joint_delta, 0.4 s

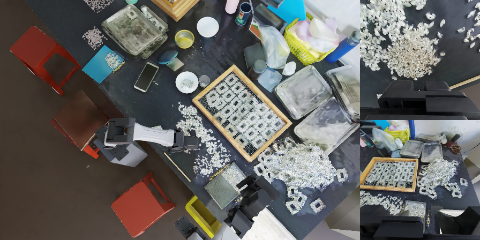R joints 1 72 71 -41 0 -1, 336 -300 215, 74 2 -67, 3 -100 1, 74. L joints -46 109 72 -54 0 -14, 195 88 12, -1 2 -100, -53 -85 -1, 2. Camera 141 -60 1320, 15 16 -98, 73 -68 0

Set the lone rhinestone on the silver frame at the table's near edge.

L513459532426501507498
